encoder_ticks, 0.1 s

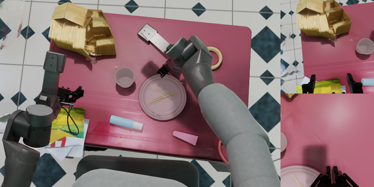R joints 48 0 -75 -22 27 37 26, 500 -65 10, 15 17 -97, 76 -65 0, 6. L joints 20 17 9 -119 -25 61 16, 370 221 170, 57 -7 -82, -13 -99 0, 70. Camera 93 -13 1279, 24 2 -97, 7 -100 0
2598,2051,1191,1803,2357,2467,2341,6,2270,2246,2156,689,1763,2747,2227,70

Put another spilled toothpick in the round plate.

2606,2037,1182,1836,2350,2455,2360,7,2270,2246,2156,689,1763,2747,2227,70
